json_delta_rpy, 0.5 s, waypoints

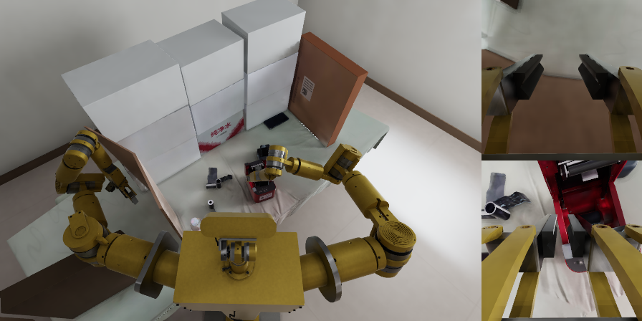R 448 -53 152, 44 17 -88, 15 -98 -11, 13. L 285 489 254, -9 -4 -100, 57 82 -8, 45. Camera -193 -15 1255, 56 2 -83, 2 -100 -1

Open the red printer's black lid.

{"right": {"position": {"x": 12.2, "y": -15.7, "z": 4.8}, "rotation": {"roll": 13.5, "pitch": 7.8, "yaw": -27.6}}, "left": {"rotation": {"roll": -0.1, "pitch": 0.0, "yaw": 0.1}, "grip": 0.50}}
